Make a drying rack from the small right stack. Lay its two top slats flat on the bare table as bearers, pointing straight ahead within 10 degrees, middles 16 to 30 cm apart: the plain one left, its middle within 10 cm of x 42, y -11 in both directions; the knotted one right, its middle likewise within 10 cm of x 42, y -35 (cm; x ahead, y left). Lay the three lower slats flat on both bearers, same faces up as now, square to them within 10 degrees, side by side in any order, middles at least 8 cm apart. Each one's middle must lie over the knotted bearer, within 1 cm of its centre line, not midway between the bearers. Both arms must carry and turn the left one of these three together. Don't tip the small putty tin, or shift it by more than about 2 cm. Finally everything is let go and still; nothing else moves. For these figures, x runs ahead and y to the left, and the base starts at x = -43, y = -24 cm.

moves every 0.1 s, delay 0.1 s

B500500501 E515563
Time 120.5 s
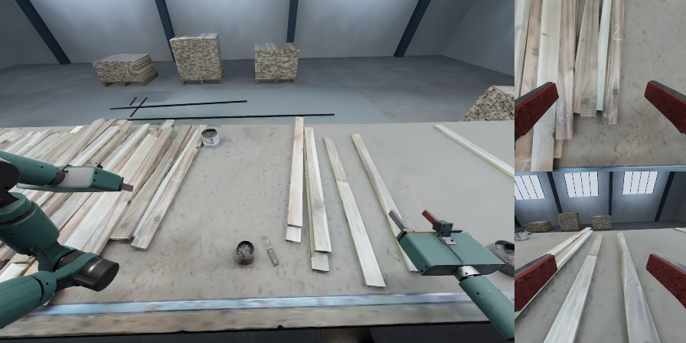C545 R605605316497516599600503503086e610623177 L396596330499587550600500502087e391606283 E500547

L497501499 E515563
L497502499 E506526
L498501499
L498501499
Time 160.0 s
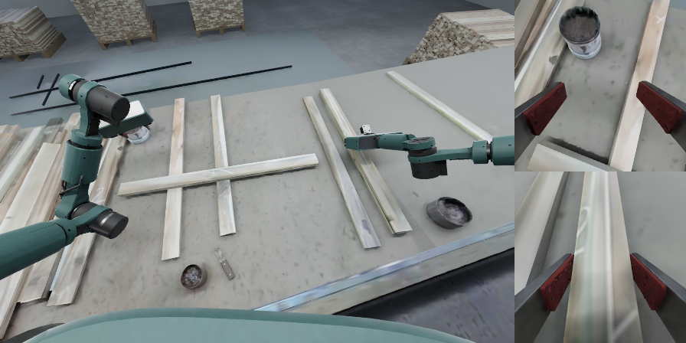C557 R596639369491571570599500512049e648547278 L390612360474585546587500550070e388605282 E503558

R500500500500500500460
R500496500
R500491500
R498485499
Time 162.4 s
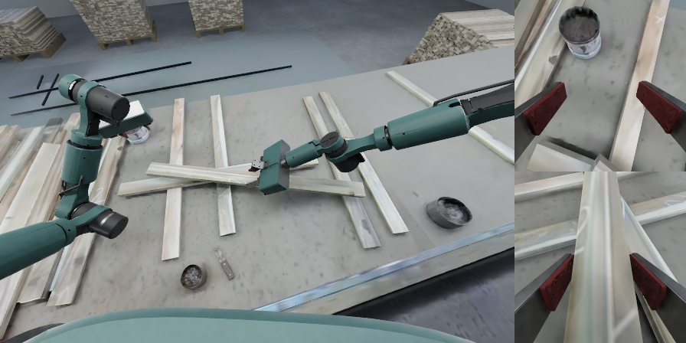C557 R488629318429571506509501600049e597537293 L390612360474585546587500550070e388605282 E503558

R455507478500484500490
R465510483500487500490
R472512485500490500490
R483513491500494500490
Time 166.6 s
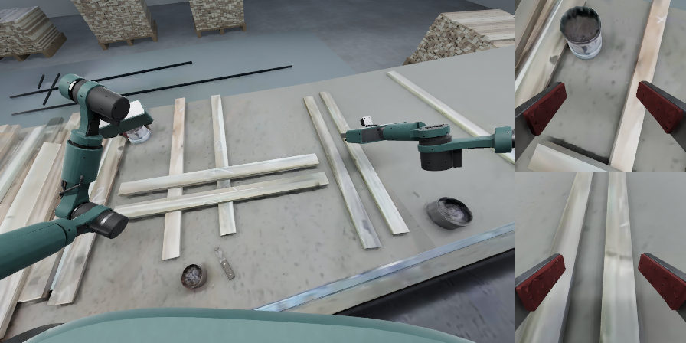C557 R590627367486572568598500519070e648537277 L390612360474585546587500550070e388605282 E503558

R510500504500504500500
R504500502
hold
hold
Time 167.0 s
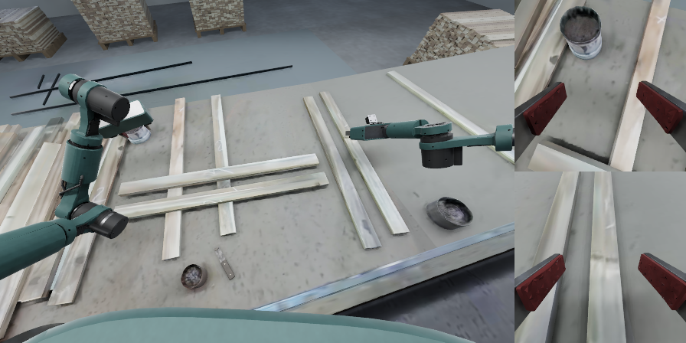C557 R596627369491572569599500512070e648537277 L390612360474585546587500550070e388605282 E503558

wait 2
R501503500
R502506499
R503513499
R503517499
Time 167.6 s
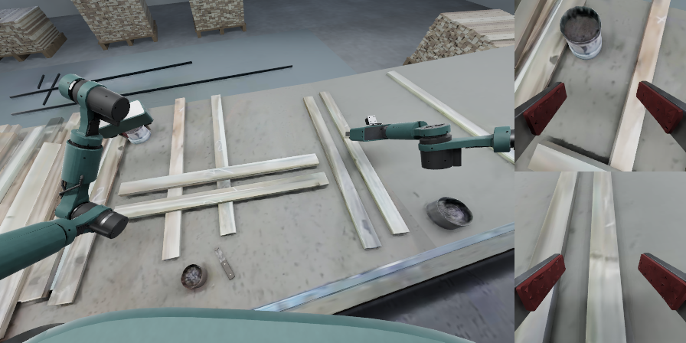C557 R596629369491572569599501512070e648538277 L390612360474585546587500550070e388605282 E503558

R502521499
R501523500
R500522500
R500519499
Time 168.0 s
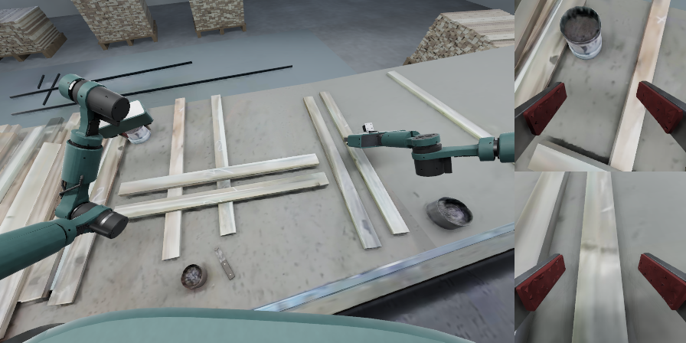C557 R598638369492572569599500511070e649545278 L390612360474585546587500550070e388605282 E503558

R500513499
R500509500
R500504500500500500460
R500501500500500500460e496495502
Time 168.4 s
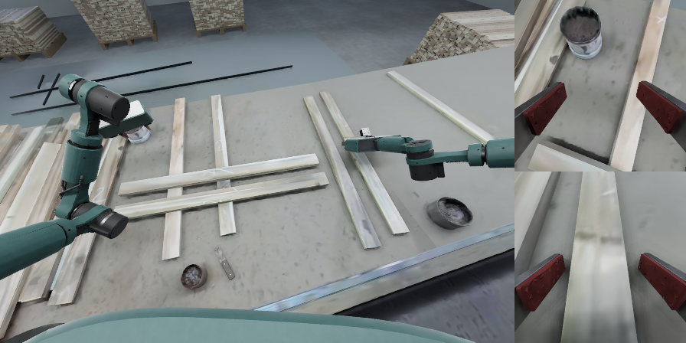C557 R598642369492572569599500511063e648548278 L390612360474585546587500550070e388605282 E503558

R500500500500500500460e496495502
R500500500500499499460
R500500500500500500460
R500500500500500500460
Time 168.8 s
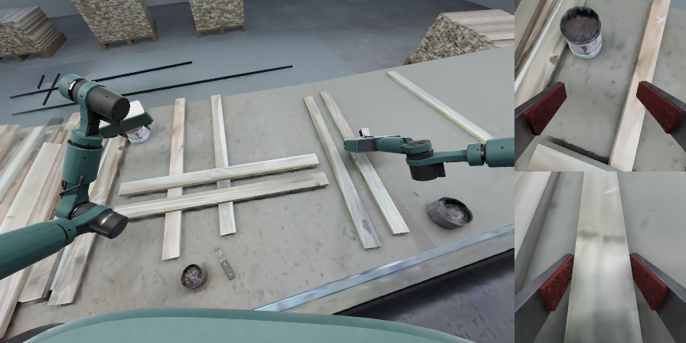C557 R597643369492572569599501511049e647548279 L390612360474585546587500550070e388605282 E503558

R500495500
R500490500
R498482499
R496475498500499500490
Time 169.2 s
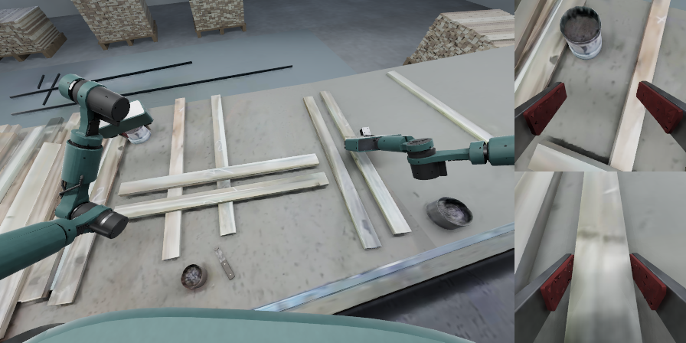C557 R597640369492572569599500512049e647545278 L390612360474585546587500550070e388605282 E503558

R489474493500495500490
R482476489500493500490
R473484483500490500490
R466491479500488500490
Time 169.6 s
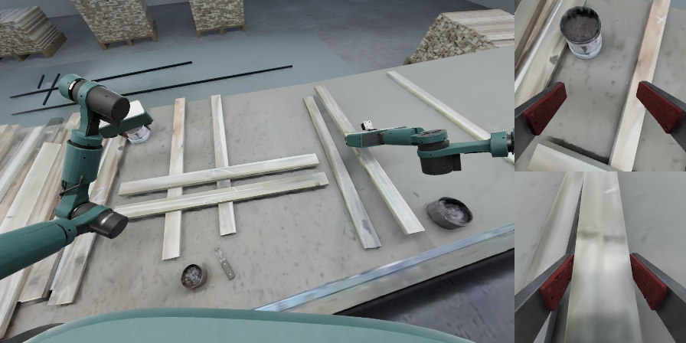C557 R593631366488572568598500518049e648538277 L390612360474585546587500550070e388605282 E503558

R458497473500485500490
R452499469500483500490
R446500465500480500490
R442500463500479501490
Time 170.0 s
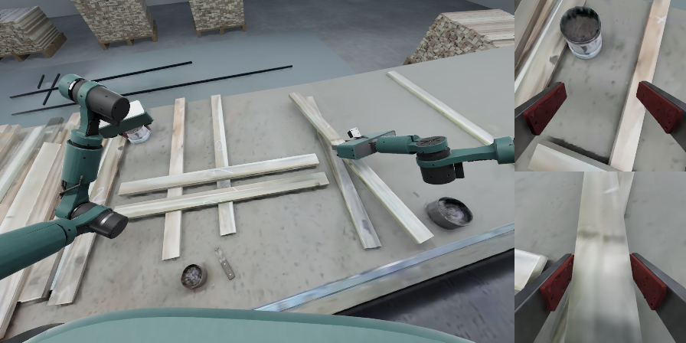C557 R573629353471572563591500542049e647537277 L390612360474585546587500550070e388605282 E503558

R437500459500477501490
R434500456500476500490
R431500455500475500490
R429500454499474500490
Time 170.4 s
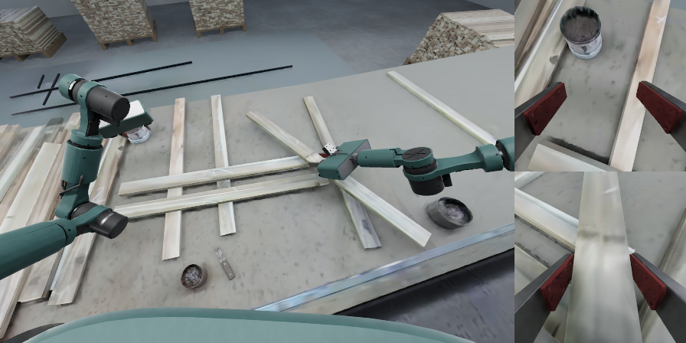C557 R546629335451572549571500570049e640538281 L390612360474585546587500550070e388605282 E503558

R430500454500474500490
R430499454500475500490
R432500455500476500490
R434500456500476500490
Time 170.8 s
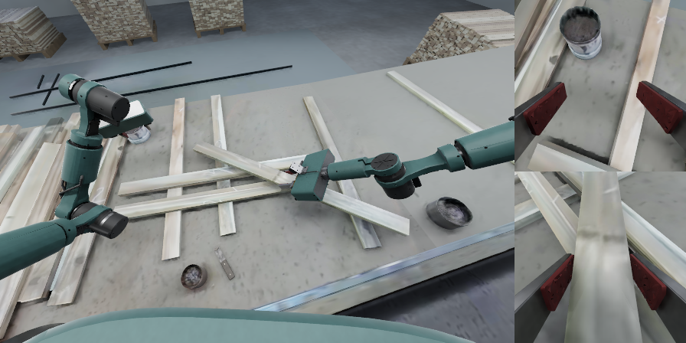C557 R516629315436572527540501592049e624537289 L390612360474585546587500550070e388605282 E503558

R439500459500477500490
R442500462500478500490
R448500466500481500490
R454500469500483500490
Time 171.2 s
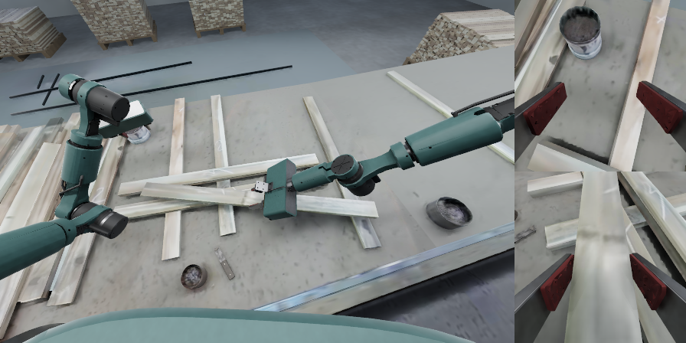C557 R491629298431572505507500600049e603536293 L390612360474585546587500550070e388605282 E503558

R462504474500486500490
R467507477500488500490
R476510483500491500490
R483512487500493499490
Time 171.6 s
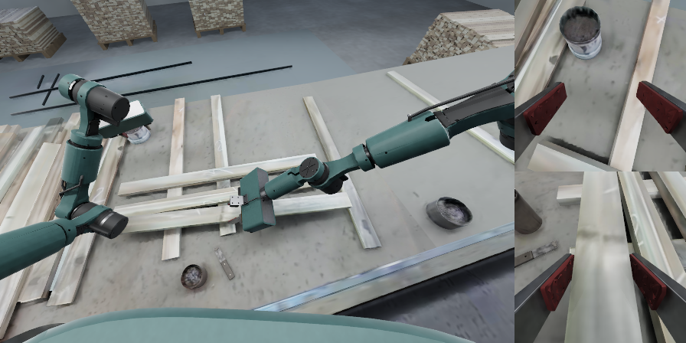C557 R477630289431572493489500599049e588536293 L390612360474585546587500550070e388605282 E503558

R491514493499497499490
R496514498
R499512499
R500510499
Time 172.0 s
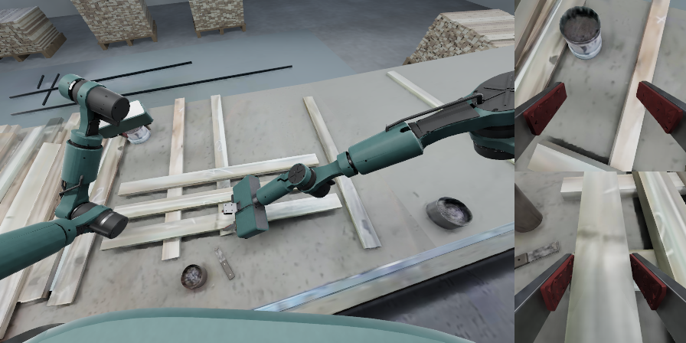C557 R472636285432572488483501599049e582541293 L390612360474585546587500550070e388605282 E503558

R500506500
R500504500
hold
hold
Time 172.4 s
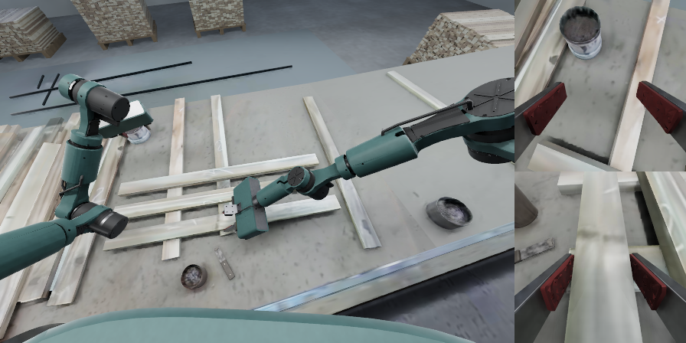C557 R472638285432572488483501599049e582544293 L390612360474585546587500550070e388605282 E503558

hold
hold
R501500500500499500522
R500500500500499500522
R500495501501500500517
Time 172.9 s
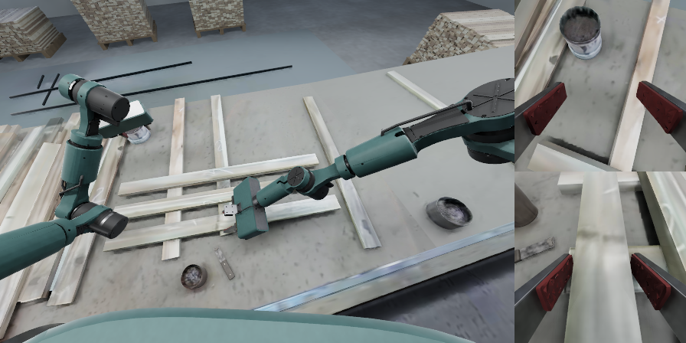C557 R472638285432572487483501599061e582543293 L390612360474585546587500550070e388605282 E503558

R500489500
R500479500
R500471501
R509464502500502500500
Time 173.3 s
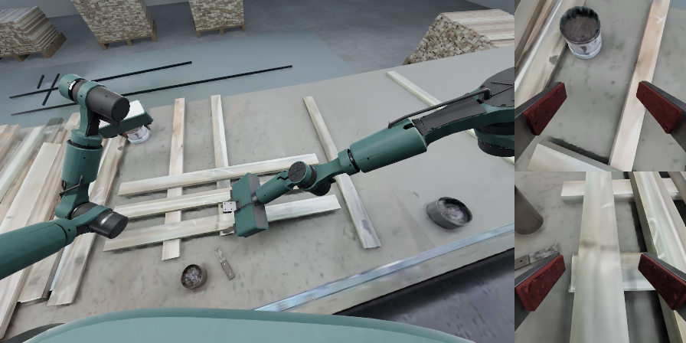C557 R472632286432572488483500599070e583537292 L390612360474585546587500550070e388605282 E503558

R518461503500504500500
R535463507500508500500
R548466510500511500500
R553475511500512500500
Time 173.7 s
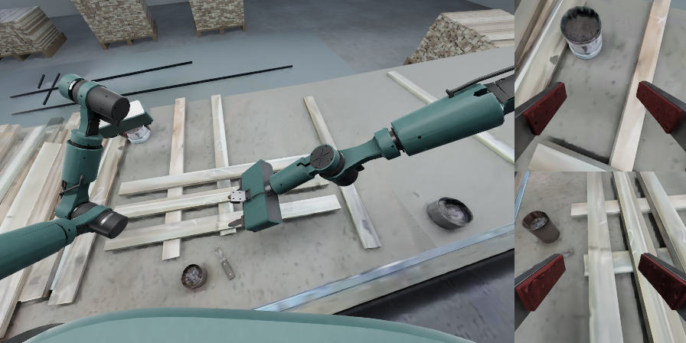C557 R482616287431572494492501600070e593523289 L390612360474585546587500550070e388605282 E503558

R554484510500512500500
R542493508500509500500
R529498507500507500500
R514500502500503500500
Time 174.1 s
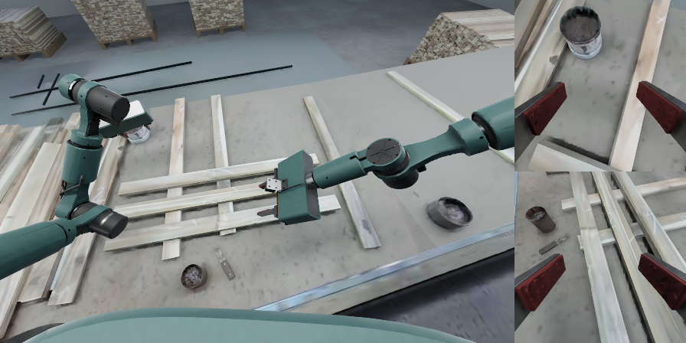C557 R501610291431572505507500600070e612516285 L390612360474585546587500550070e388605282 E503558

R504500500
hold
hold
hold
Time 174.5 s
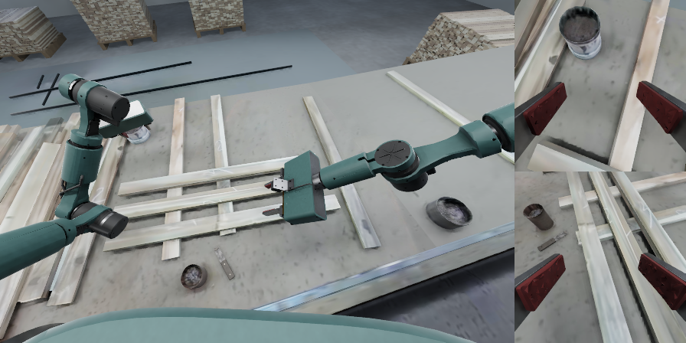C557 R504611292431572506509501600070e615517285 L390612360474585546587500550070e388605282 E503558

hold
hold
hold
hold
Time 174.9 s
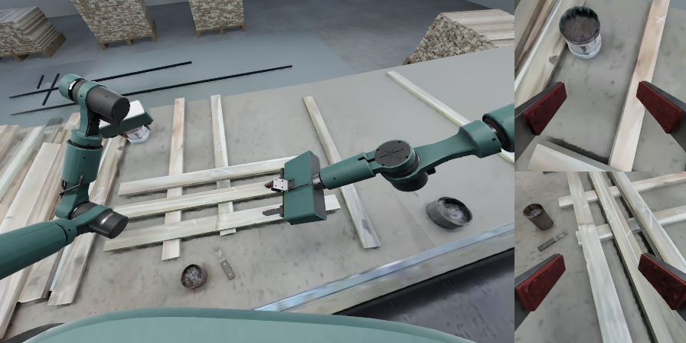C557 R504611292431572506509501600070e615517285 L390612360474585546587500550070e388605282 E503558

hold
hold
hold
hold
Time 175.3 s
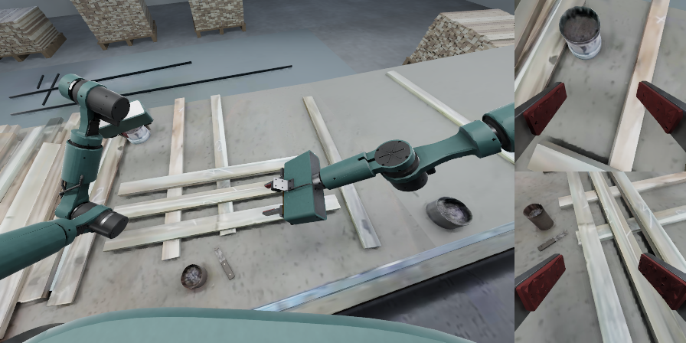C557 R504611292431572506509501600070e615517285 L390612360474585546587500550070e388605282 E503558

hold
hold
hold
hold
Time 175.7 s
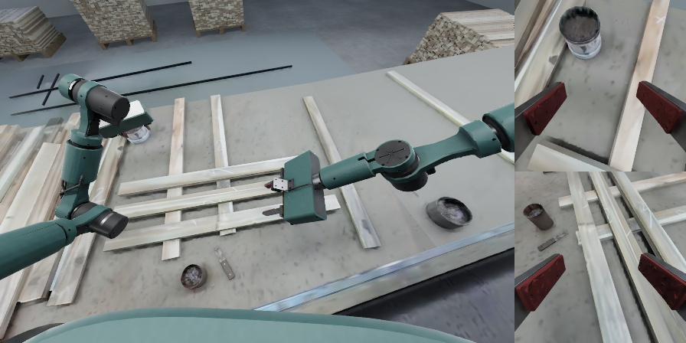C557 R504611292431572506509501600070e615517285 L390612360474585546587500550070e388605282 E503558

done
